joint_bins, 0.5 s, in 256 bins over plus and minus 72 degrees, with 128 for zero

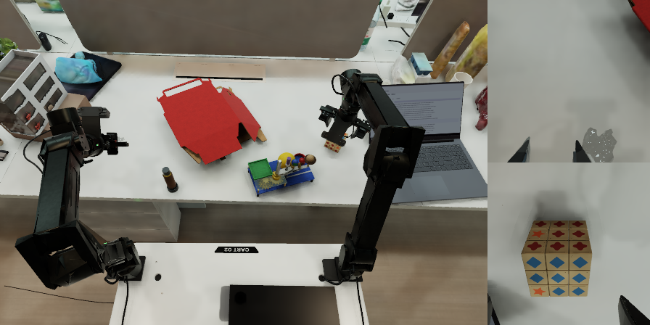R joints -2 116 100 -64 5 -150, 433 -336 97, 15 -9 -99, 54 84 0, 85. L joints 22 68 56 -39 15 17, 319 387 173, 64 -1 -77, -1 -100 1, 30. Camera -177 4 869, 53 -1 -85, 0 -100 2

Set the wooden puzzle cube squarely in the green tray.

127 131 121 138 128 127 245 128 128 128 128 128 128 86
